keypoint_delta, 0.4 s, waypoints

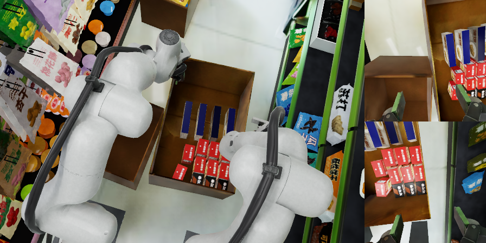R 380 1396 316, 0 100 -1, 98 0 -22, 88. L 47 1396 642, 0 100 0, 98 0 -22, 87. Camera 1818, 8 95 31, 100 -8 0

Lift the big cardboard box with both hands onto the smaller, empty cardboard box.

R498604489500500499500500501 L529607528498500501497498499
